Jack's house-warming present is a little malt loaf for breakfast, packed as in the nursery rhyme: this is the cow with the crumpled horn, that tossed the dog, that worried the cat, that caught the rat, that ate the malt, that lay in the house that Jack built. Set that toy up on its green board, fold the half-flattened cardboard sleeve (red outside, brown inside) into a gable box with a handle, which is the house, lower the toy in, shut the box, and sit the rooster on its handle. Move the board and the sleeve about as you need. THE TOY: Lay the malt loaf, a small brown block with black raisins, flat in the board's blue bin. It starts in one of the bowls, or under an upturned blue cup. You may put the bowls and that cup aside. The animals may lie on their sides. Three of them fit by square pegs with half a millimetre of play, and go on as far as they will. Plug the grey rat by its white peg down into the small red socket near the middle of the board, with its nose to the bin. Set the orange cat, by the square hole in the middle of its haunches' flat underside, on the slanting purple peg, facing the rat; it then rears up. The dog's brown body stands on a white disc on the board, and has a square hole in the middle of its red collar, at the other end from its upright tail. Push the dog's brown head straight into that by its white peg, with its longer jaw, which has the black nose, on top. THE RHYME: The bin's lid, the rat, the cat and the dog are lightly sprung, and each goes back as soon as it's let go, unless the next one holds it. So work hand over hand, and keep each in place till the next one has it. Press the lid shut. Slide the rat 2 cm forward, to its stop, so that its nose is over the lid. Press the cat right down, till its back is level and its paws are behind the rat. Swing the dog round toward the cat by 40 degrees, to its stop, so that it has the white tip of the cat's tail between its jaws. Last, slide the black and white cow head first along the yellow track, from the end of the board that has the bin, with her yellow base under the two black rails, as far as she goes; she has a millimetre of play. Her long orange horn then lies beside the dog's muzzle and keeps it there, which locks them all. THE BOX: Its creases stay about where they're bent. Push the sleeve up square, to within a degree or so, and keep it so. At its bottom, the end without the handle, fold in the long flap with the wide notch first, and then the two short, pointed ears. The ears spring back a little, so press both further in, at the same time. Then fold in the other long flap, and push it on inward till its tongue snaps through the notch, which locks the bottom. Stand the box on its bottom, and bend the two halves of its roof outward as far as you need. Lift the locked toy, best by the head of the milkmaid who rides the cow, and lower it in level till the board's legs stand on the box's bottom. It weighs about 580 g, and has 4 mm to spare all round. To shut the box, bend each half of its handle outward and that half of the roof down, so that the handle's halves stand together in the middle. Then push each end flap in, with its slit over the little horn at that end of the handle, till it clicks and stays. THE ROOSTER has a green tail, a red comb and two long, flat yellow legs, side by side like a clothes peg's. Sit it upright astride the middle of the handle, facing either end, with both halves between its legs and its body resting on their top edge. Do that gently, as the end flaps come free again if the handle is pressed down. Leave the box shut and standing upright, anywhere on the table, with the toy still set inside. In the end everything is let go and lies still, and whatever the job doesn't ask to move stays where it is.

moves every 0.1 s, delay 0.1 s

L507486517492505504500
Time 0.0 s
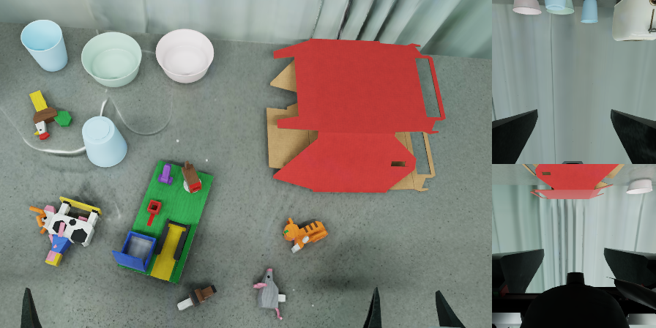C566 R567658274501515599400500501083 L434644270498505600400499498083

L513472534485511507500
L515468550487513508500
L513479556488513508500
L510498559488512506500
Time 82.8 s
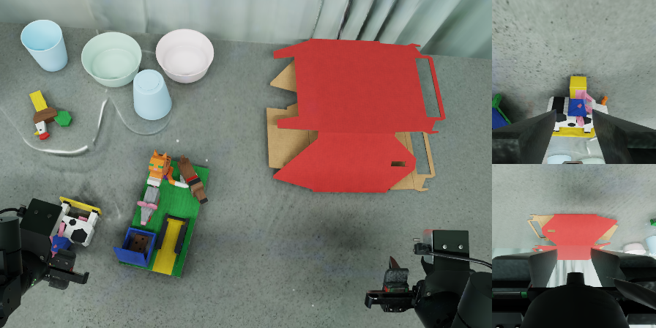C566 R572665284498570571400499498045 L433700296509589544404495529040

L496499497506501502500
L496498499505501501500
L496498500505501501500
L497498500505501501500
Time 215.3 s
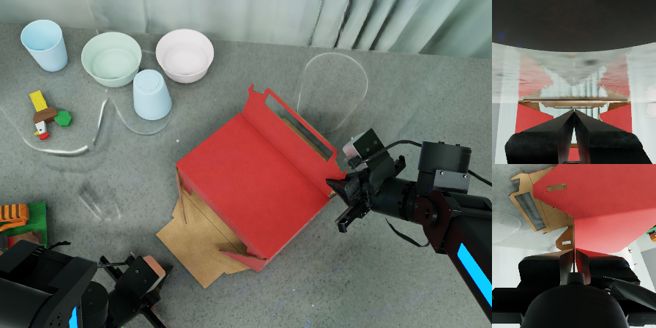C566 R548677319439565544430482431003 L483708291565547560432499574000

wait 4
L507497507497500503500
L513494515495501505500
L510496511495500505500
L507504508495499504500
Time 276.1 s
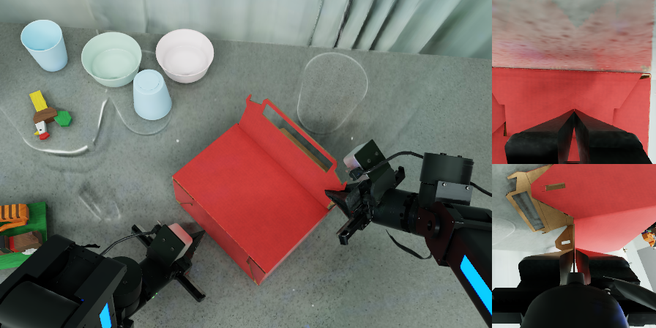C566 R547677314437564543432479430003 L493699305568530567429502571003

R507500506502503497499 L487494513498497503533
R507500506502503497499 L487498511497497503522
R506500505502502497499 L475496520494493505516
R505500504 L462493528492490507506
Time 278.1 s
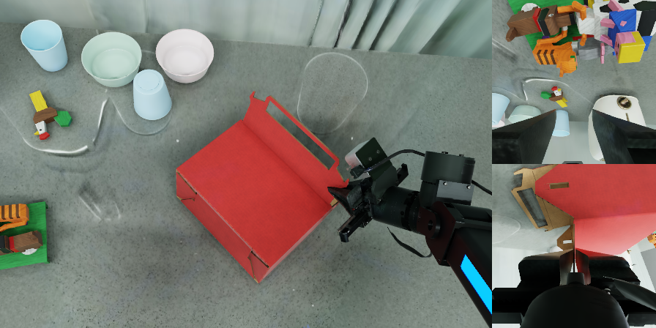C566 R549677315439565545430482431003 L398669304498585552400502493040

L477506455489491499500
L485530468492494499500
L494528485495499499500
L496509498
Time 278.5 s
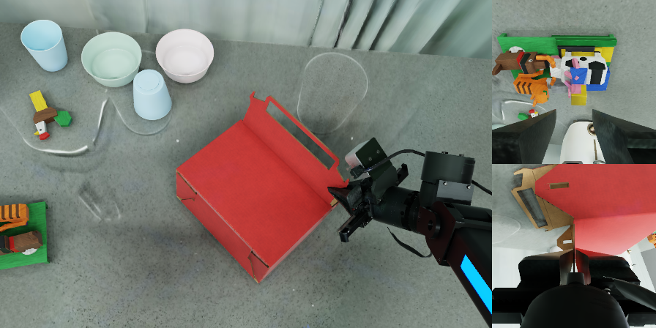C566 R549677315439565545430482431003 L392675290496591540402503482040

L498497505
L499497503
L499498503
L500498503
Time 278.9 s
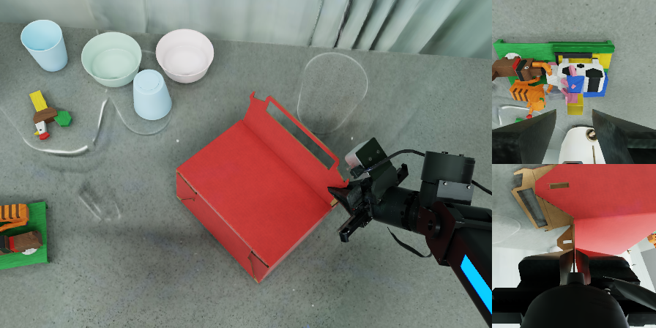C566 R549677315439565545430482431003 L391675290495591541402502483040

L500498502
hold
hold
hold
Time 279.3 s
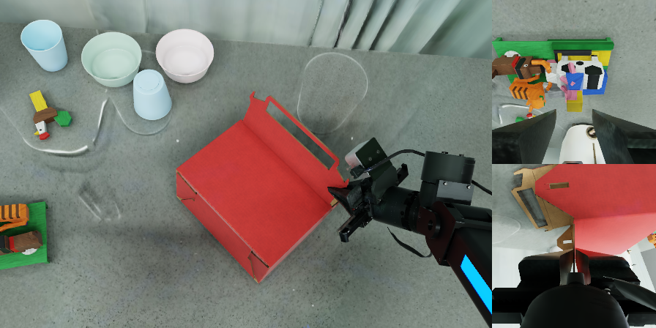C566 R549677315439565545430482431003 L391674291495591542401502484040

hold
R487492503506497494499 L500501500
R475483507512493488499 L499502500
R466476511518490485499 L499502500
R464474511519488486499
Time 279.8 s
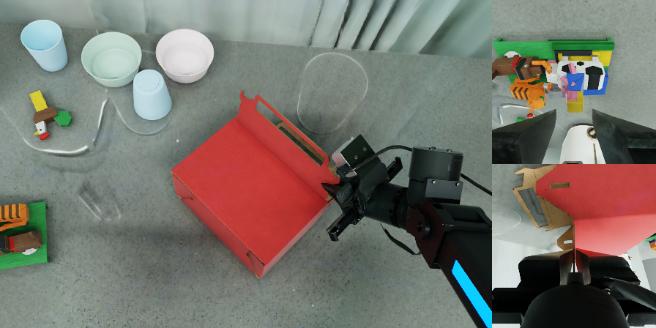C566 R545674317445568548431495428003 L391675291495591542401502484040

R463475511522487486499
R462476510524487485499
R462478508526486485499
R463481506527485485499
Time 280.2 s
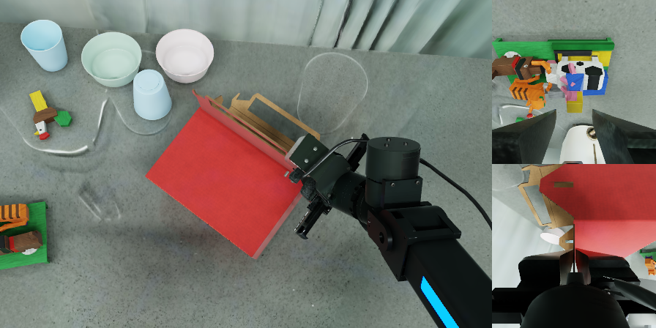C566 R532667321451566557445527421003 L391675291495591542401502484040

R467486501527485486499
R468490496528485487499
R470494489528485488499
R473498486529486487499
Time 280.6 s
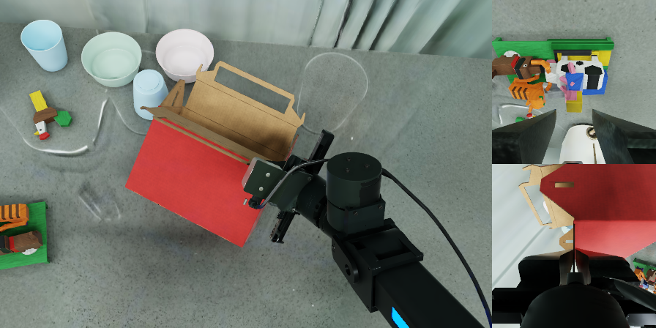C566 R519662320449551569469564429003 L391675291495591542401502484040

R479504476527489489499
R484507468525492491499
R486510463521493493499
R487509463519494494499
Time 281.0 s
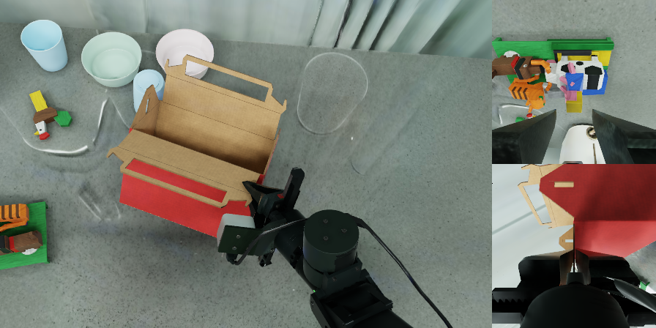C566 R513663311447534577485586451003 L391675291495591542401502484040

R489509467512495496499 L500504503
R490508470506496498499 L500509505
R492507474501498500499 L500513508
R493507475 L500515509
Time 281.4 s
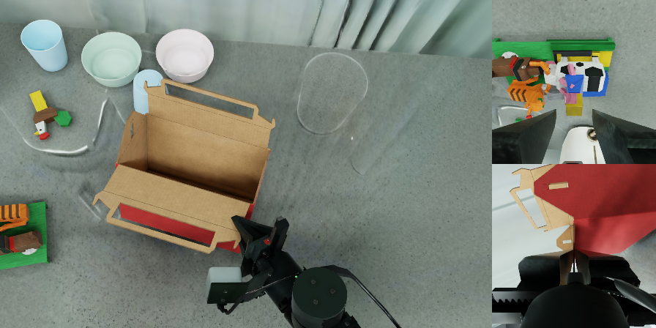C566 R510667301445530578491591459003 L391677292495591542401502484040

R494508476496500503499 L499513508500500500494
R494508476493500504499 L498511506500499501494
R494510477488499506499 L499506504501499501477
R492513477485499507499 L499502503501499501480
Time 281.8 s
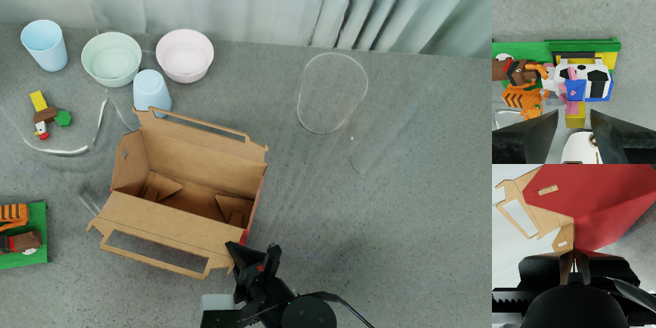C566 R508671291445535576489587452003 L391682294496591542401502485027

R493509484489499505499 L499500501500499500481
R495504490494498503499 L500500501500499500489
R496503492497497502499 L500500501500499500489
R496503493498496501499 L500500501500499500489
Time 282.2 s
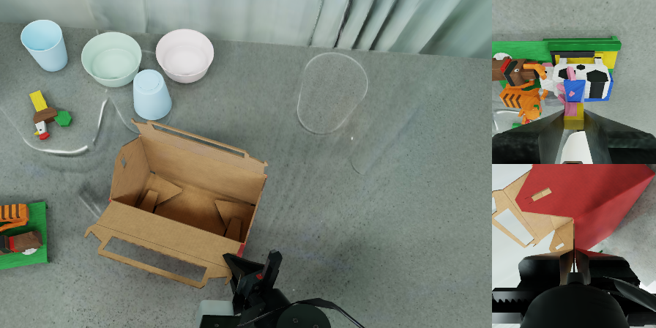C566 R508673289445539574485583446003 L390682295495591542401502484020

R496503494498496501499
R496503493498496501499
R496503494498496501499
R496502495499497501499
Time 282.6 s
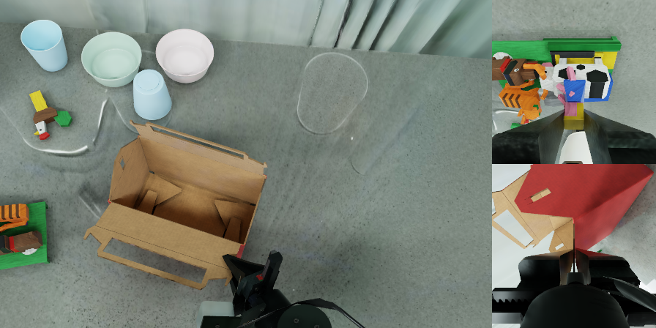C566 R507673288444539573485582445003 L390682295495591542401502484020

R497502497
R498501497
R498501498
R498502498
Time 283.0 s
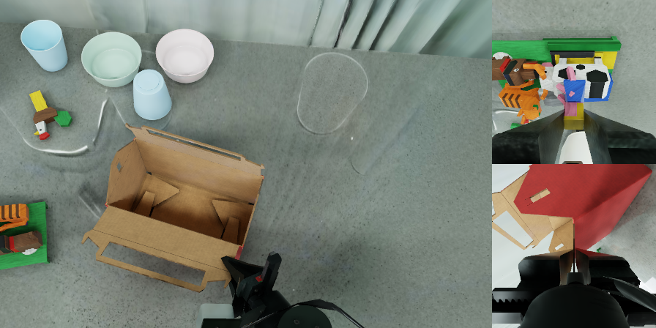C566 R507673288443539573485582445003 L390682295495591542401502484020

R499501498
hold
hold
hold
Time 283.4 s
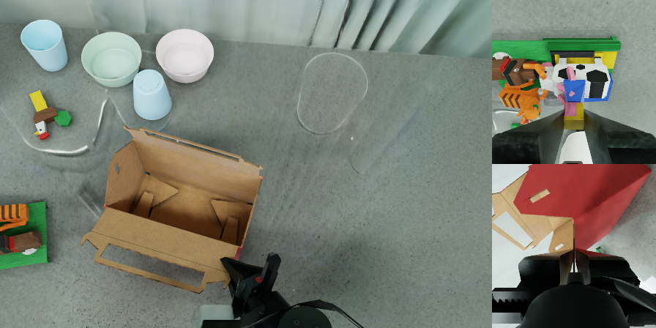C566 R507673287443538572485582445003 L390682295495591542401502484020

hold
R500501500500500500517 L501490500
R500500501500501500517 L501481501
R507499501501502499514 L501468501
R513494503503503500500 L499454504502501500490
